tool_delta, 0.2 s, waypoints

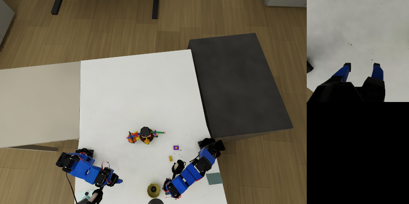R 56 855 -110, -2 100 -1, 91 1 -42, 18. L -186 801 -75, 3 100 -2, 86 -4 -51, 45. Camera 894, -1 94 33, 100 1 0

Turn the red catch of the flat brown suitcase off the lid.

R501500507500500500499 L500500500500500500501
